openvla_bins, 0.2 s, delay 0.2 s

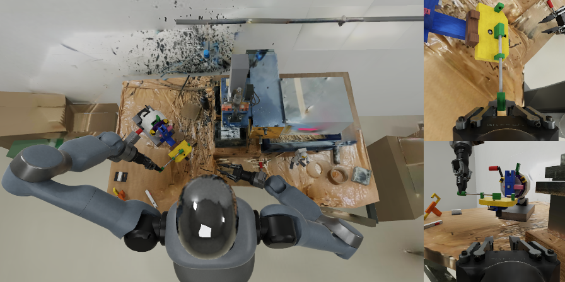R 37 137 1238, -92 -26 29, 35 -87 34, 27. L -255 140 1178, 53 45 72, 62 38 -69, 14. Camera 1283, -1 -36 -93

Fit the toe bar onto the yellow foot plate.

128 128 128 128 128 128 66 130 126 129 128 128 128 0
